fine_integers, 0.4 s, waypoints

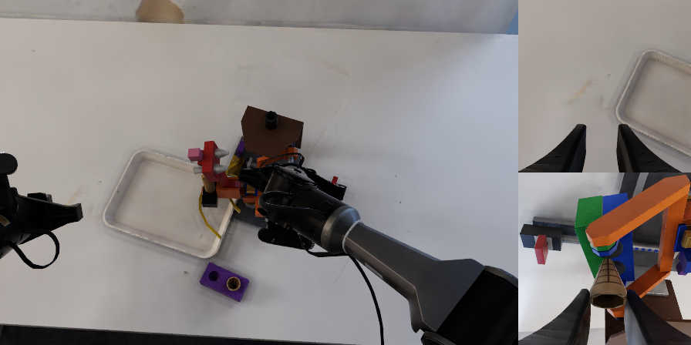R 333 -37 137, 50 -6 -87, 14 99 2, 23. L 227 331 247, 58 12 -80, 17 -99 -3, 22. Camera -1 -14 873, 43 4 -90, 6 -100 -2
33342,-3749,13663,1908,26109,-294,2327,22734,33139,24667,-29031,-2312,-9526,2212

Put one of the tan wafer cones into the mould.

33354,-3738,12816,1878,26118,-341,2140,22749,33131,24638,-29028,-2329,-9522,2290
